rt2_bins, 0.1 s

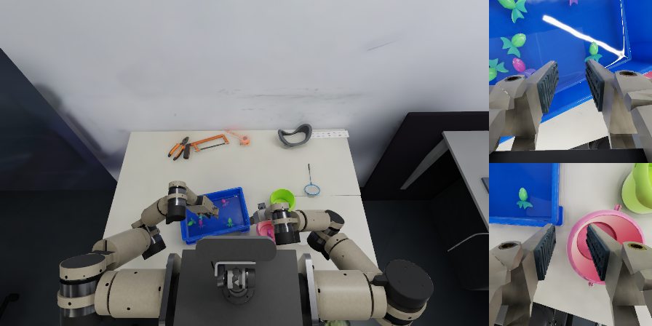R 302 -64 156, 21 17 -96, 27 -96 -11, 30. L 333 132 128, 5 -26 -97, -8 -96 25, 28. Camera -91 -26 1241, 52 2 -85, 1 -100 -2

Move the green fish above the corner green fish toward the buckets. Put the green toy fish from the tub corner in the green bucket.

0 128 128 128 128 128 128 150 128 131 126 131 126 123 158
